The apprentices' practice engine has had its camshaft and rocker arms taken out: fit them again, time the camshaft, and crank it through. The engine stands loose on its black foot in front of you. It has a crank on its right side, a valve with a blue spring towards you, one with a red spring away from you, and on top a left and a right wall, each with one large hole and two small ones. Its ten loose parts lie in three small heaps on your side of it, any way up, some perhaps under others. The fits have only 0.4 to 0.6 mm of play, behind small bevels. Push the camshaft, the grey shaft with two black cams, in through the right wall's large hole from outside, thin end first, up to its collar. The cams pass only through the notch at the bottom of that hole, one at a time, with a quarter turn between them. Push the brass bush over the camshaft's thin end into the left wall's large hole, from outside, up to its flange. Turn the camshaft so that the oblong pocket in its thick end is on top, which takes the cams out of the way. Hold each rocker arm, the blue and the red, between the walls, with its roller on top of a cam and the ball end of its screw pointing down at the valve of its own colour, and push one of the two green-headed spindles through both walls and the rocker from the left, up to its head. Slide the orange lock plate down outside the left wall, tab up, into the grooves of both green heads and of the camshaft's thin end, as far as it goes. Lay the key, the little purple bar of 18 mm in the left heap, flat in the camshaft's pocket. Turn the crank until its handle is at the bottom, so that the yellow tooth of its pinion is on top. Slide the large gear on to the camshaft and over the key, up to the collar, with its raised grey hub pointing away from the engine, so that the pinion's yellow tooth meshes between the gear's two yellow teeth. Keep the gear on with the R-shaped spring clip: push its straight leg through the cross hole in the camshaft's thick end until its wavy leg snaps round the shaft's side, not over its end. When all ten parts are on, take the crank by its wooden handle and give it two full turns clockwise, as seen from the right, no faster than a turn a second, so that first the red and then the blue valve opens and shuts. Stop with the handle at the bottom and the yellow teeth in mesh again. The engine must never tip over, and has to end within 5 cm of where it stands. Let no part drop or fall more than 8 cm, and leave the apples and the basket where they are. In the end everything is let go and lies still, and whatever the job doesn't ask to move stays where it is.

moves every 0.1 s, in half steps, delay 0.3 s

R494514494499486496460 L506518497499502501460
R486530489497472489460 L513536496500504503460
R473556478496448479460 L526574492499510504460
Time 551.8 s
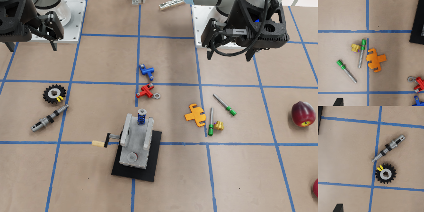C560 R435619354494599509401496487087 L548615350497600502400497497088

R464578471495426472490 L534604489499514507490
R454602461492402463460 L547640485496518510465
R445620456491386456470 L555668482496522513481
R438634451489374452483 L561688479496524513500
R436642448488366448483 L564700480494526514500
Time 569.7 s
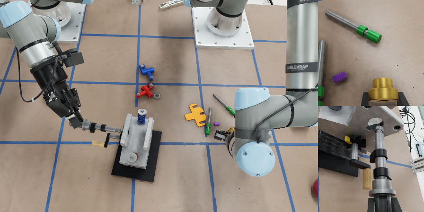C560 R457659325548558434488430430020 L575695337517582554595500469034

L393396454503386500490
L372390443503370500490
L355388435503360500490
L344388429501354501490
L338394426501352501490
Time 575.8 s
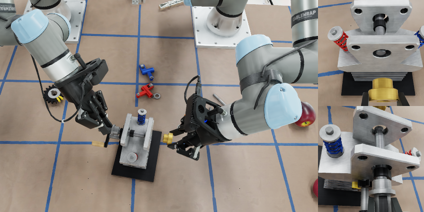C560 R477662323551575458485460410020 L519661317443581509516500599034

R498490513620502480490
R500490511618502480490
R498490510612502480490
R499490507596502484490
R497490506584500485490
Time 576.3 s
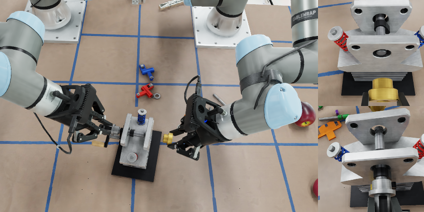C560 R477661324559581506484519403020 L519661317443581509516500599034

R499492504562500489490
R497494503545500492490
R499496501528500495490
R497498500516500496490
R497498500507502499490
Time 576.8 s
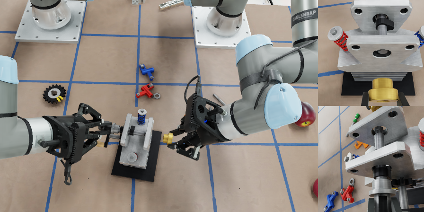C560 R477660325565564542487563424020 L519661317443581509516500599034

R497500500
hold
hold
hold
hold
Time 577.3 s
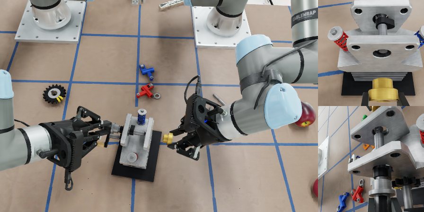C560 R477660326566559547488570430020 L519661317443581509516500599034

hold
hold
hold
hold
hold
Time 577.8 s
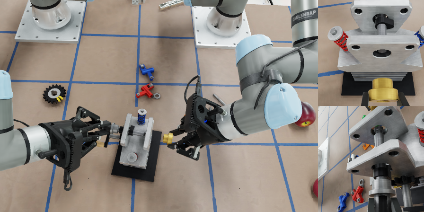C560 R476660326566558547487570430020 L519661317443581509516500599034

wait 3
R501500499501498499490 L496500501500502497490
R501498496 L491500503500502494490
R506498494 L489500503500502494490
R509502494 L484500504
R513502496 L482500504
R516502496 L479500504
R520502495 L483500503
R521502496 L489500503
R518502496 L493500501
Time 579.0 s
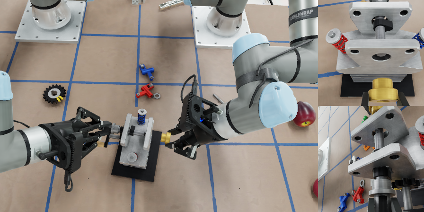C560 R477660325566558548488571430020 L518661317445583510516499599034

R514502497
R509502497
R504502499
hold
hold
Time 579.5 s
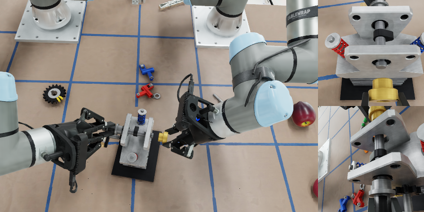C560 R480660324566558548489571430020 L516661317445583510516499599034

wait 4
L497500500
L493498499
L489498500501498501490
L486498500
L484498501
L484498501
L484498501
L484498501
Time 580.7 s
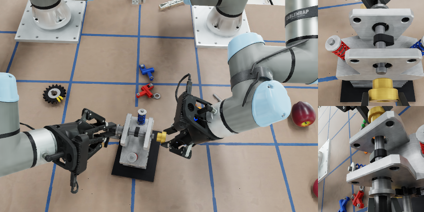C560 R480660324566558548488571430020 L515661317445583510516499599034

R503500500499498501490 L483500503
R506500500 L484502504
R508500500 L484504504
R513500499 L483504505
R514500497 L483504505
